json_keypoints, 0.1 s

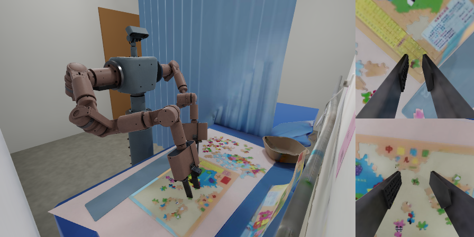R 625 -326 50, 30 0 -95, -1 -100 0, 50. L 485 -52 23, 20 -26 -94, -81 -59 0, 23. Camera 882 -820 557, -52 78 -34, 83 56 0
{"right": {"points": [588.6, -325.7, 164.2, 625.0, -291.1, 49.8, 624.6, -360.7, 49.8]}, "left": {"points": [461.4, -20.9, 136.3, 467.3, -65.1, 22.8, 502.5, -39.7, 23.0]}}

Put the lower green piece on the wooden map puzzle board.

{"right": {"points": [588.7, -325.6, 164.2, 624.9, -290.8, 49.7, 624.5, -361.0, 49.7]}, "left": {"points": [461.0, -20.9, 136.6, 464.9, -66.6, 23.1, 504.3, -38.2, 23.3]}}
